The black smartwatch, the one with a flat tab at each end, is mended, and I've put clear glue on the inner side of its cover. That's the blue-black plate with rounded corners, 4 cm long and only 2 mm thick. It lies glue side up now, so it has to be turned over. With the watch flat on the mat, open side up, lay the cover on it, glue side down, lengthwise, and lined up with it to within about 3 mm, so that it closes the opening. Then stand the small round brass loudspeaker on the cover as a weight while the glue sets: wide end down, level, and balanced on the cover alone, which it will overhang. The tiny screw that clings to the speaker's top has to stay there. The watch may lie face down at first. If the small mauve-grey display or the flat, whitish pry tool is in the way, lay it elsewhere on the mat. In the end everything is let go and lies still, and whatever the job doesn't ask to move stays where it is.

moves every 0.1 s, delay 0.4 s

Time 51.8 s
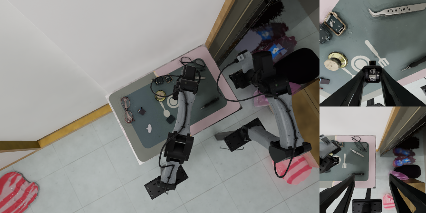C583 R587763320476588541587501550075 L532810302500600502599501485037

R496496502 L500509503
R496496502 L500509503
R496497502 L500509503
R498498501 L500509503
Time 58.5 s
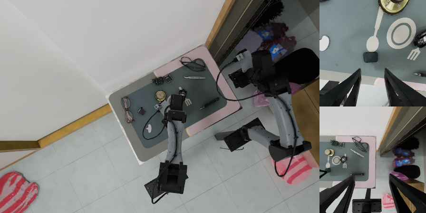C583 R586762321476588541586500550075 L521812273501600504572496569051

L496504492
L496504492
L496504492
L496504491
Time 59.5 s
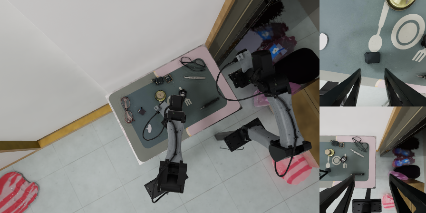C583 R586762321476588541586500550075 L521814272501600502572498570051

L498499498
L498499498
L499498499
L499497500
L499497500
L499497500
L497504503500500501500
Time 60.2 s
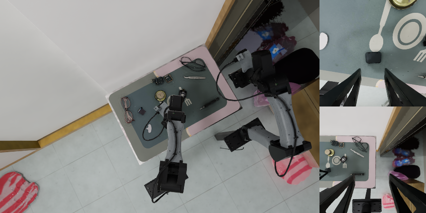C583 R586762321476588541586500550075 L520815272501600501571498570051

L496510505
L494514506499499502500
L494516502497500502500
L495515501497500503500
L495511501498500503500
L496511501499501503500
L495511501
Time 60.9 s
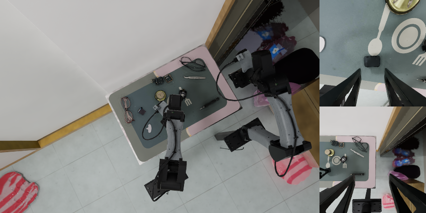C583 R586762321476588541586500550075 L520817273501600503571497571051

L495511501498501502500
L495511500498501502500
L496508500
L497506500
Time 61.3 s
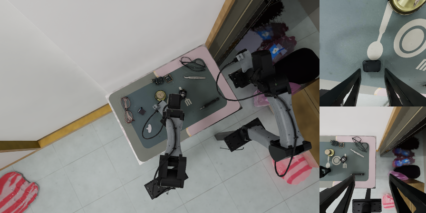C583 R586762321476588541586500550075 L519819275501600502570498571051

L497505499498501502500
L497505499498501502500
L497504499
L497503499
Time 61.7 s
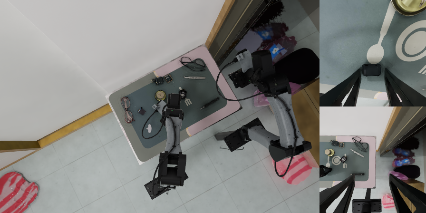C583 R586762321476588541586500550075 L519821275501600502570498572051

L497503499
L497503499
L497503499
L497503500
L497503499
L497503500
L497503499
L497503500
L497503500
L497502500
L497501500
L497501500499501502495
L497501501500501502495
L498501501500501502494
L499501501500501501494
L499501501500501501494
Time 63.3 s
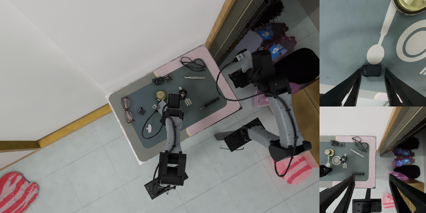C583 R586762321476588541586500550075 L519822275500600502570499572051

L500501501500501501494
L500501501500501500494
L500501501500501500494
L501501501500501500495
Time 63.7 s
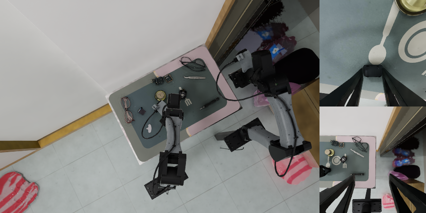C583 R586762321476588541586500550075 L518822274499600501570500572042

L501501501500501500495
R492502497502497506500 L501501501500501500507
R485505493504494511500
R473510485506488519500 L501493504503501500500
